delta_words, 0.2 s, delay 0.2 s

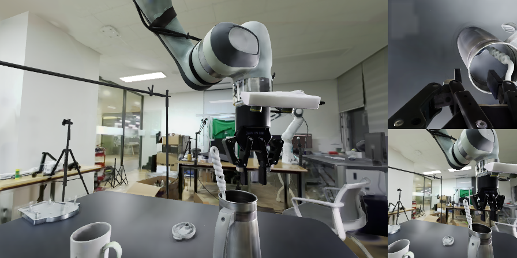R 134 85 358, 0 100 0, -99 0 -12, 35. Camera 352, 0 -7 100, 100 0 0

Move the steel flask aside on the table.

R right 2 down 53 away 7 ccw 8 close 3
